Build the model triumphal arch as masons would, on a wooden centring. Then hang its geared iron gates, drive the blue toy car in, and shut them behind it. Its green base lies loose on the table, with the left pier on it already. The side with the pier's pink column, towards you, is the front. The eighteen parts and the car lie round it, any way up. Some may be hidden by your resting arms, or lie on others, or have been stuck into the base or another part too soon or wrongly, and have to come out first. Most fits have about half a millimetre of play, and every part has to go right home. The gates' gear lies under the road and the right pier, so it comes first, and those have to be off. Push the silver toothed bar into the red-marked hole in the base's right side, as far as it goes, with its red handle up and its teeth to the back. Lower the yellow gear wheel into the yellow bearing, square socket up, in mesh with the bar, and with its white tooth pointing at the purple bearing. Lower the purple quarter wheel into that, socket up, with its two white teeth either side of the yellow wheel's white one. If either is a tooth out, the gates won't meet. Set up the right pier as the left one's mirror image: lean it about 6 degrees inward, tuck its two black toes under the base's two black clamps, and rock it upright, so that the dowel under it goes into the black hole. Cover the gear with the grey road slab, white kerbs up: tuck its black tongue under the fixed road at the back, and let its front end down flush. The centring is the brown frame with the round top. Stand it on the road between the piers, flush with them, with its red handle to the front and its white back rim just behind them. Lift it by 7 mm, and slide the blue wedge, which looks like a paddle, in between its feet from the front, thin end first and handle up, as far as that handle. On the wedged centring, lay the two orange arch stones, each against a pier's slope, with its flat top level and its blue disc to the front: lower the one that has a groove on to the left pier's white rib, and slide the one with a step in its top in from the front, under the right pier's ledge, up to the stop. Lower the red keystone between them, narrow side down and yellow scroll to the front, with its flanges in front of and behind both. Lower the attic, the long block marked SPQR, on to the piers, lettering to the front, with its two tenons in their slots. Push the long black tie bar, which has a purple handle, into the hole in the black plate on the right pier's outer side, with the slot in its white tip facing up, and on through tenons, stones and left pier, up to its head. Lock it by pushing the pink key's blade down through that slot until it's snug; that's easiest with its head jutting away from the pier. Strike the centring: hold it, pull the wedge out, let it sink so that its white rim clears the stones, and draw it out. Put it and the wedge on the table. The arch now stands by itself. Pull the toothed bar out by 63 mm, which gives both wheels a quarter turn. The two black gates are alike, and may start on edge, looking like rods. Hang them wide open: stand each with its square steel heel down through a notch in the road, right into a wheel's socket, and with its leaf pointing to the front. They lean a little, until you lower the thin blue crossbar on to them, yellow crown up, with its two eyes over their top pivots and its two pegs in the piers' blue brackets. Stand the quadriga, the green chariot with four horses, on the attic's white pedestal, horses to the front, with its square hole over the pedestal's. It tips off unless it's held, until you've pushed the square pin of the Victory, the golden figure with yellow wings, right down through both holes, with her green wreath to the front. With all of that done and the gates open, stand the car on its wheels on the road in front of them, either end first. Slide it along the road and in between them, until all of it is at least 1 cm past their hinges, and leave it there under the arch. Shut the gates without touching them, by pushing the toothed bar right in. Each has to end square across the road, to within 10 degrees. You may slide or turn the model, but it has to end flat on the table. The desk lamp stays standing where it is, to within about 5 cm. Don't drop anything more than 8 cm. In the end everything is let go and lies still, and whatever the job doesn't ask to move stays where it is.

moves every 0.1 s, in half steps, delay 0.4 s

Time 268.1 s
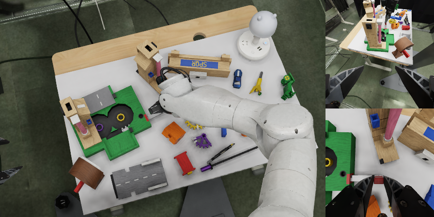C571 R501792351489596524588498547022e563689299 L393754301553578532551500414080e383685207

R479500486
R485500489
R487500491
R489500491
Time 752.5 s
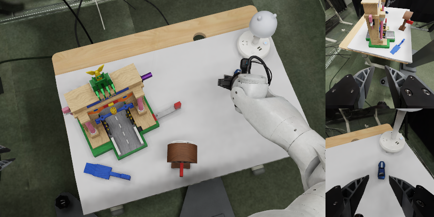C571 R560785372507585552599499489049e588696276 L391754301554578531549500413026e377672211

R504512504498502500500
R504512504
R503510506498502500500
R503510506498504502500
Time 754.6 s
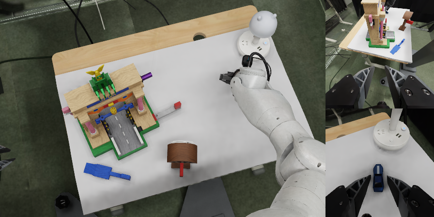C571 R563798378508587548599500484040e576701283 L391754301554578531549500413026e377672211

R499506506
R500502502500500500460
R500500500500500500460
R502500500500500500474
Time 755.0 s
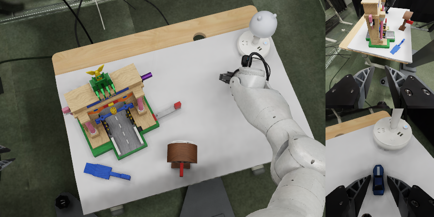C571 R563800379508587548599500484040e573701284 L391754301554578531549500413026e377672211

R502500500500500500475
R502502500500500500475
hold
hold
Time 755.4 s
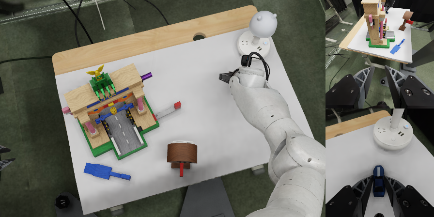C571 R563800380507587548599500484025e572701285 L391754301554578531549500413026e377672211

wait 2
R500480498
R500458498
R499444494
R499444486502498498490
R481458466500492498490
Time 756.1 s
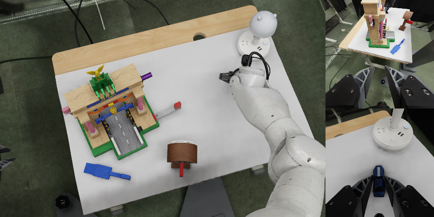C571 R563799380507588548599501484025e574701284 L391754301554578531549500413026e377672211

R472470451500492498490
R467478445500492500490
R467480445500490500490
R467478445498490498490
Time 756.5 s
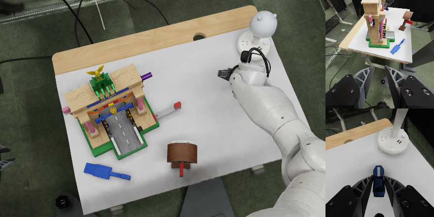C571 R560790378506587549599501486025e580699281 L391754301554578531549500413026e377672211

R463476444498490498490e521502468
R477484466e512504475
R474492459500494500490
R464486452500492498490
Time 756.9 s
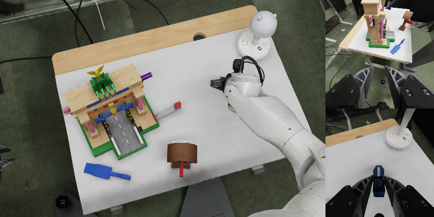C571 R551784366503587549600501493025e587697275 L391754301554578531549500413026e377672211

R455480446500490500490
R473488465500494500490
R473490465498494500490
R462484458500492498490
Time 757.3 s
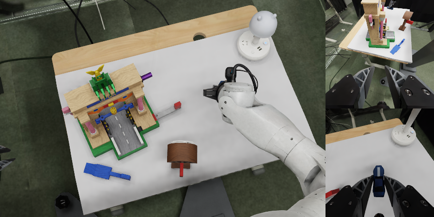C571 R545781359501587549600501497025e590697271 L391754301554578531549500413026e377672211

R449482449500488500490
R469490467500492500490
R469490471500492498490e495512487
R457488464500492498490
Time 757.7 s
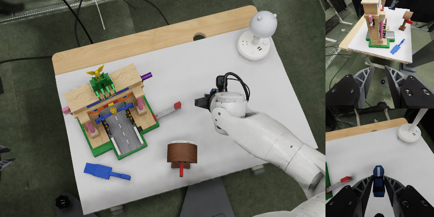C571 R537778351498587549600501502025e591697269 L391754301554578531549500413026e377672211

R436488450498488502490
R461494468500492502490
R460494474500492500490
R449496467500490500490
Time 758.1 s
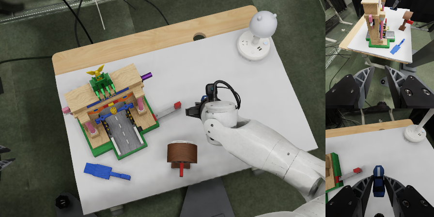C571 R530776344496587549600500509025e591698267 L391754301554578531549500413026e377672211

R429492461500488502490
R456494478500492500490
R452496481502492502490
R442498478502490500490
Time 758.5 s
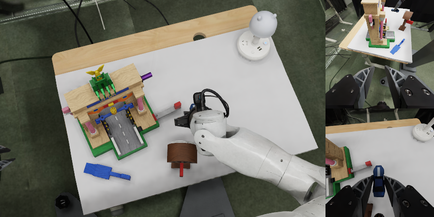C571 R521775337493587548599500515025e589701266 L391754301554578531549500413026e377672211

R427500469500488502490e458536494
R451496483500492502490e471526493
R451504483500492502490
R441508484500490500490
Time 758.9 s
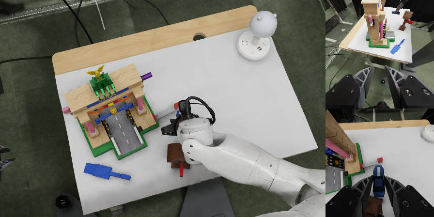C571 R509775330489587547597500523025e584705266 L391754301554578531549500413026e377672211

R426510479500488500490
R451502491500492500490
R450506493500492500490
R440510494502490500490
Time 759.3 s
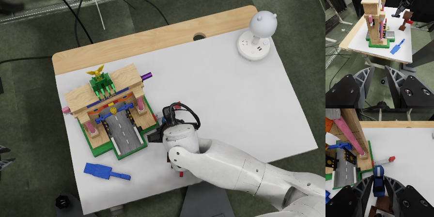C571 R499775327486587546596500529025e579710266 L391754301554578531549500413026e377672211

R425514487500488502490
R450506493500494502490e462518496
R450506495500492500490e460516496
R444514493500490500490
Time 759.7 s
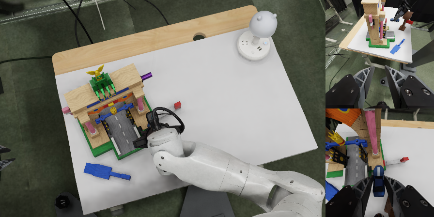C571 R487778324483588545593500536025e570714267 L391754301554578531549500413026e377672211

R438514492500490502490
R460506498
R472510499
R478516500500496500490
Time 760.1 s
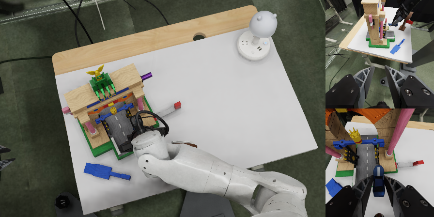C571 R476781322480588544591500542025e562717268 L391754301554578531549500413026e377672211

R480516498
R488510503
R492510501
R498510502
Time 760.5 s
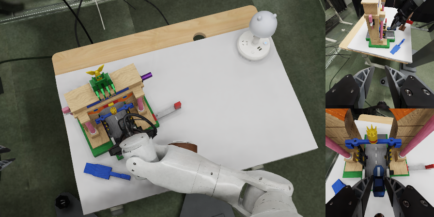C571 R470783322478588543590501545025e557718269 L391754301554578531549500413026e377672211

R500512502
R500512502
R500510502
R500510502
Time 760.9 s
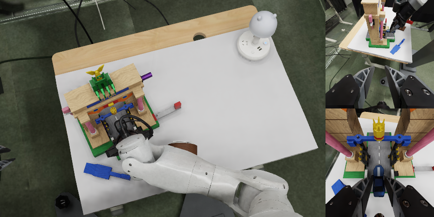C571 R467786321477588542589501546025e554718269 L391754301554578531549500413026e377672211

R500508502
hold
hold
hold
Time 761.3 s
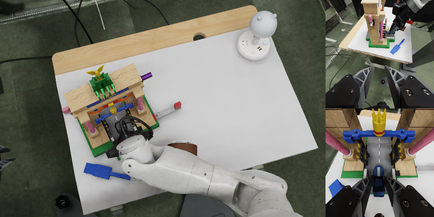C571 R467789321477588542589501546025e554718269 L391754301554578531549500413026e377672211

hold
R500506502
R500510502502500502490
R502512502
R504514502
R506516503502500498490
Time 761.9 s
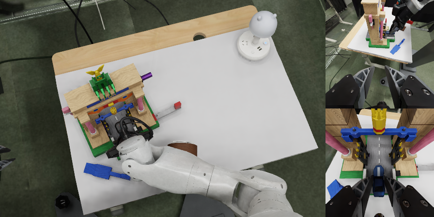C571 R467790321477588543589501546025e554718269 L391754301554578531549500413026e377672211

R504510500
R500506498
R500506500
R500506500
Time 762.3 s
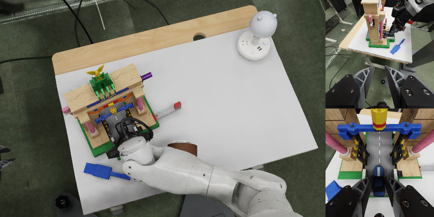C571 R467792322477587544589501546025e554718269 L391754301554578531549500413026e377672211

hold
hold
hold
R500500500500500500514
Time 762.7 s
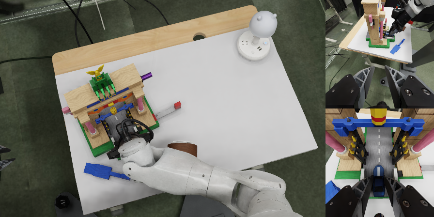C571 R467794322477587544589500546025e553719269 L391754301554578531549500413026e377672211

R500500500500500500513
R500500500500500500511
hold
hold
hold
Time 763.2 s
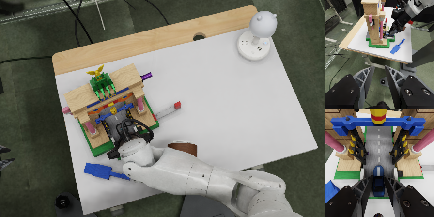C571 R467794322477587544589500546031e553719269 L391754301554578531549500413026e377672211

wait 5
R507500487506502503500
R513498473510502505500
R522504464508500503500
R523506470508500501500
R520504476506500501500
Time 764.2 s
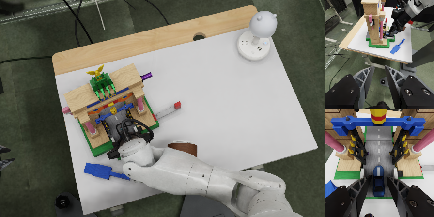C571 R467793322476586545589501545037e554719269 L391754301554578531549500413026e377672211

R514504483
R511504491504500500500
R511502491
R511502485502500500500
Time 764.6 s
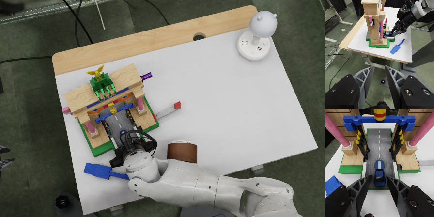C571 R469793317474582551589500545037e558719265 L391754301554578531549500413026e377672211

R509500487504500502500
R511502487
R511504487504500500500
R509502493
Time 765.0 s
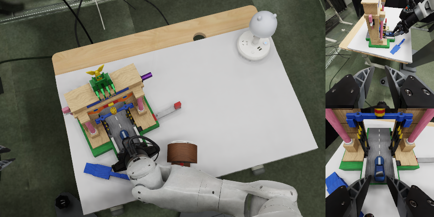C571 R471793314473581553589500546037e561719263 L391754301554578531549500413026e377672211

R507504495500500498469
R504502500500500498469
R504500500500500500482
hold
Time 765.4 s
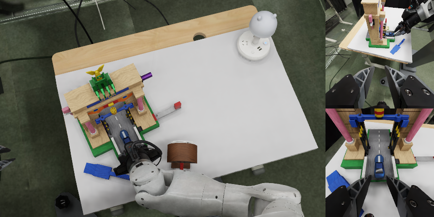C571 R472793313472579555589500546037e563719262 L391754301554578531549500413026e377672211

hold
hold
hold
hold
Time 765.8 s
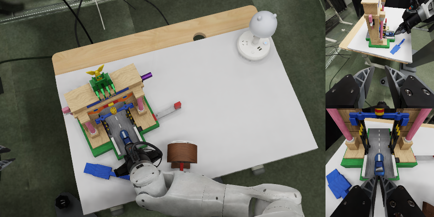C571 R472793312472579555589500546004e563719262 L391754301554578531549500413026e377672211

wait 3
R495502508
R490502517502502500500
R485500527508502503500
R479498532513500507500
R481500532513498507500
R483500533512500505500
R481498534512500505500
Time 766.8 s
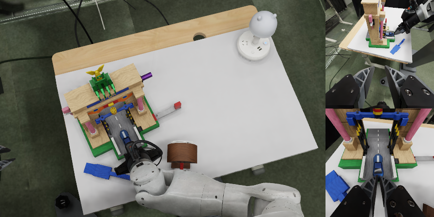C571 R472794314472578556589500545004e562719262 L391754301554578531549500413026e377672211

R479498532514500505500
R481498532514500505500
R479500530511498507500
R479500532511498507500
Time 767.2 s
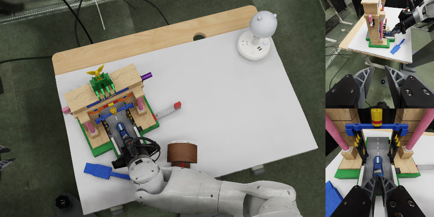C571 R468793321468571563589500545004e560719264 L391754301554578531549500413026e377672211

R481500534512500505500e476506498
R479498532514500505500e472506495
R479500528511500507500
R481504526508500505500
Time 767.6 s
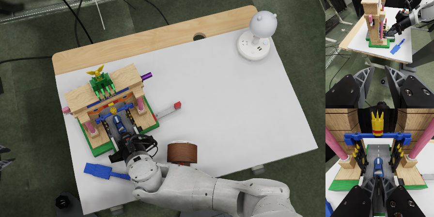C571 R465793327465563569589500545004e556720265 L391754301554578531549500413026e377672211

R481498532508500503500
R484496521
R486496519
R486498519
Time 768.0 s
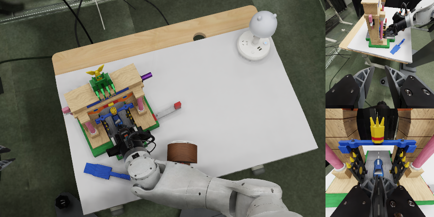C571 R462794335462555574589500545004e552720265 L391754301554578531549500413026e377672211

R489498515
R491498511
R491498511
R491498513
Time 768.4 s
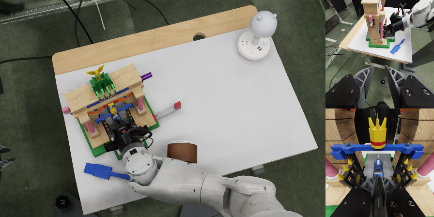C571 R460794338462554575589500545004e549720267 L391754301554578531549500413026e377672211

R491498513
R491498511
R491498511
R493498507
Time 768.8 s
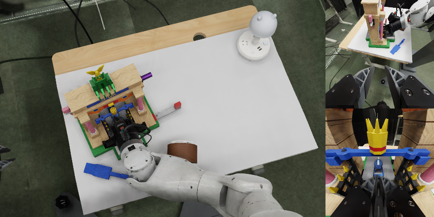C571 R458793341462553575589500545004e547720268 L391754301554578531549500413026e377672211

R496498504
hold
hold
hold
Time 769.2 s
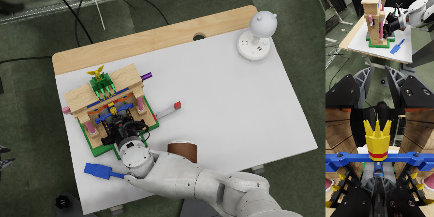C571 R457793343462553575589500545004e545720269 L391754301554578531549500413026e377672211

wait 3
R510500479
R522500458
R534506441492500495500
R538508435485500491500
R536504435481500490500
R538502437479500490500
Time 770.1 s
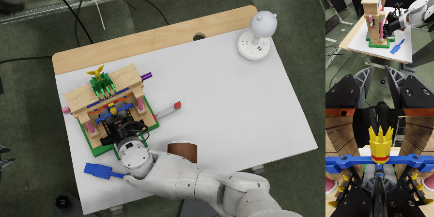C571 R457792341462553576589500545004e546720268 L391754301554578531549500413026e377672211

R538486441479500490500e541502470
R535470445479500490500e539500468
R545454468483502492509
R557442493487502493509
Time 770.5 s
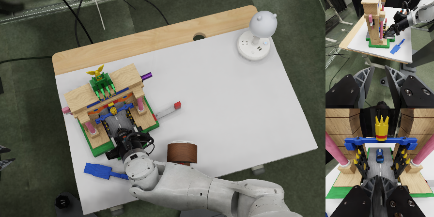C571 R463793328465563569589500546004e555720264 L391754301554578531549500413026e377672211

R564448524491502493521
R563462534494500495517
R564470540496500496509
R540482526
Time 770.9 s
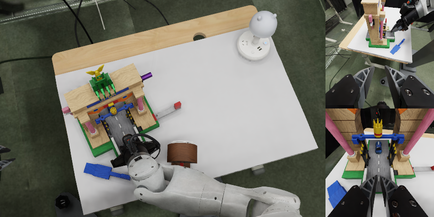C571 R471786320469575559589501545009e563719260 L391754301554578531549500413026e377672211

R542486528498500498518
R551488531492500497518
R568482547494502495510e534480505
R543488530e518490498
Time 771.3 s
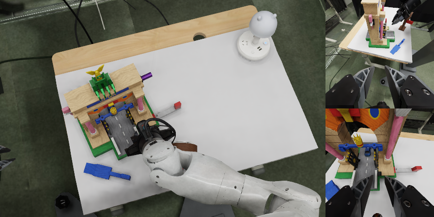C571 R482778325472578555589500545028e571715262 L391754301554578531549500413026e377672211

R542502522496500496500
R552508527492498495505
R570506547494502495500
R547502533
